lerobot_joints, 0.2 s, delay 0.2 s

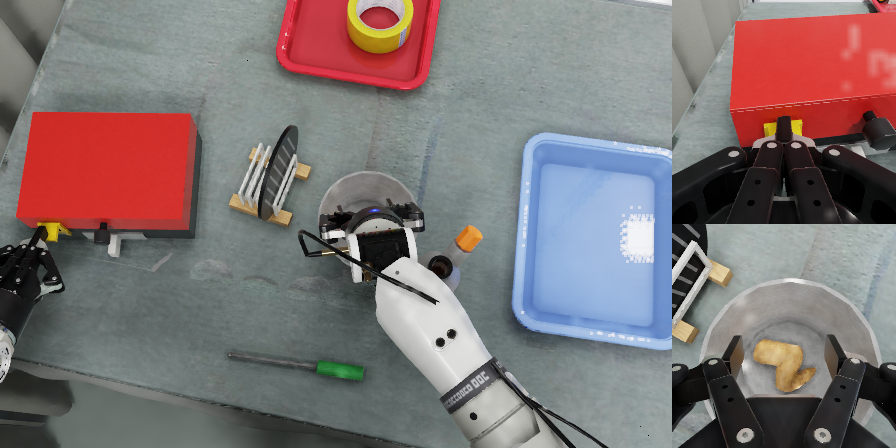R joints -38 -2 54 -69 55 28 52, 490 -13 88, 54 19 -82, 34 -94 0, 69. L joints 21 45 -9 -94 -42 10 3, 349 427 108, 92 5 -39, 5 -100 0, 0. Camera 156 -42 1052, 30 6 -95, 21 -98 0
{"right_j1.pos": -38.2, "right_j2.pos": -1.9, "right_j3.pos": 53.9, "right_j4.pos": -69.2, "right_j5.pos": 54.6, "right_j6.pos": 28.2, "right_j7.pos": 52.4, "right_grip.pos": 78, "left_j1.pos": 21.5, "left_j2.pos": 44.8, "left_j3.pos": -8.5, "left_j4.pos": -94.2, "left_j5.pos": -41.7, "left_j6.pos": 10.1, "left_j7.pos": 3.2, "left_grip.pos": 0}

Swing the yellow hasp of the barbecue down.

{"right_j1.pos": -37.6, "right_j2.pos": -12.1, "right_j3.pos": 52.7, "right_j4.pos": -91.5, "right_j5.pos": 56.8, "right_j6.pos": 34.1, "right_j7.pos": 62.7, "right_grip.pos": 100, "left_j1.pos": 23.0, "left_j2.pos": 44.0, "left_j3.pos": -9.0, "left_j4.pos": -93.6, "left_j5.pos": -42.5, "left_j6.pos": 9.8, "left_j7.pos": 5.4, "left_grip.pos": 0}
